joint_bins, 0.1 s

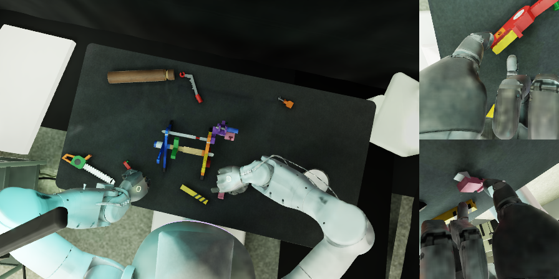R joints 103 -34 -48 99 -114 -20 34, 256 -64 45, -27 5 -96, -7 -100 -3, 36, tips -51 -73 200, -48 -118 200, -27 -79 96, -7 -82 91, 12 -87 82. L joints 134 -51 -98 133 -136 -5 -32, 232 271 52, 19 36 -92, 71 -70 -13, 33, tips -52 74 195, -51 118 196, -26 78 96, -7 82 92, 11 86 82. Camera 381 10 1287, 4 1 -100, 16 -99 0

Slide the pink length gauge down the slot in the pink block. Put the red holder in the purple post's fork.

132 135 120 127 134 122 127 103 128 128 128 128 128 128 128 128 128 128 128 128 128 128 128 128 128 128 128 128 128 128 84 128 128 128 128 128 128 128 128 128 128 128 128 128 128 128
